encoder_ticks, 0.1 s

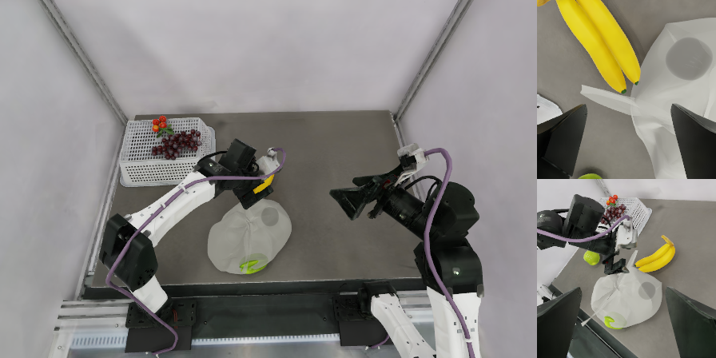R joints 4 42 71 -39 -35 19, 204 -187 409, 77 63 -14, 52 -74 -43, 87. L joints -38 101 85 -42 6 27, 339 41 154, 36 -42 -84, -88 -44 -16, 86. Camera -90 -1 969, 49 -2 -87, -3 -100 1
2090,2523,2861,1605,1647,2265,87,1613,3195,3019,1574,2114,2352,86

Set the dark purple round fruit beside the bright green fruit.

2090,2523,2861,1605,1647,2265,87,1524,3282,3103,1509,2153,2445,87
